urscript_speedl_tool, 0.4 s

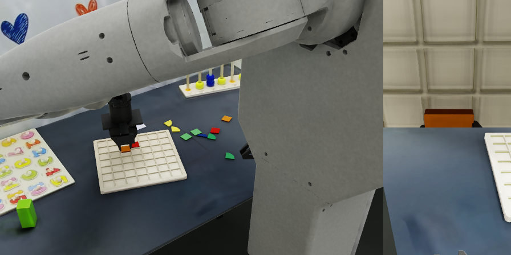R 125 660 823, -91 33 -25, -26 1 97, 10. L -182 747 964, 1 100 0, -97 1 -24, 24. Camera 779, 0 58 81, 100 0 0

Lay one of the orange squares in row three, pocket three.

speedl(in_tool([0.000, 0.000, 0.000, 0.00, 0.00, 0.00]), a=5) # right
rq_move(225) # right
speedl(in_tool([-0.004, 0.011, 0.013, 0.00, 0.00, 0.00]), a=5) # left
rq_move(200) # left
